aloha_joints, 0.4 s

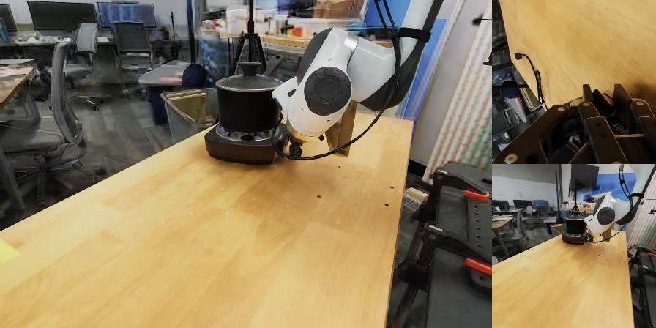R joints -9 33 17 -130 -107 121 77, 555 -74 51, 45 -71 -54, -15 54 -83, 27. Camera 245 587 331, 52 -73 -45, -81 -59 1
[-0.149, 0.579, 0.294, -2.277, -1.871, 2.106, 1.345, 0.31]

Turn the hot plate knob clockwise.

[-0.153, 0.579, 0.291, -2.306, -1.931, 2.095, 1.368, 0.00]
